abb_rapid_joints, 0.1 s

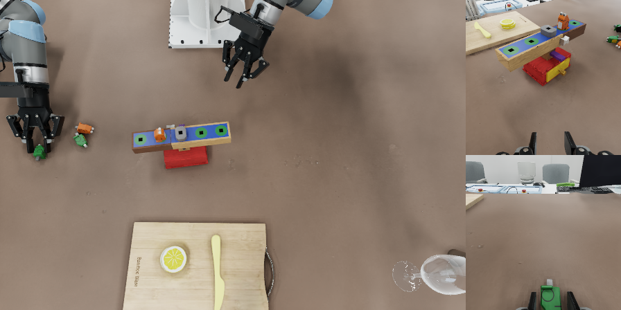R joints 19 -94 87 -27 47 73, 479 -468 18, 84 -3 -54, -3 -100 1, 41. L joints -6 -110 -103 -133 -62 -41, 317 64 88, 54 -42 -73, -61 -79 0, 38. Camera 848 10 803, -39 5 -92, 5 100 4
T_ROB_R: MoveAbsJ [19.1,-93.8,87.2,-27.3,46.8,73.4], vmax, fine, tool0;
T_ROB_R: g_MoveTo 41.5;
T_ROB_L: MoveAbsJ [-6.3,-109.9,-103.4,-133.5,-62.0,-41.3], vmax, fine, tool0;
T_ROB_L: g_MoveTo 37.8;

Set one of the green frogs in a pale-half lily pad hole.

T_ROB_R: MoveAbsJ [19.1,-93.6,87.2,-27.3,46.7,73.4], vmax, fine, tool0;
T_ROB_R: g_MoveTo 36.7;
T_ROB_L: g_MoveTo 37.3;
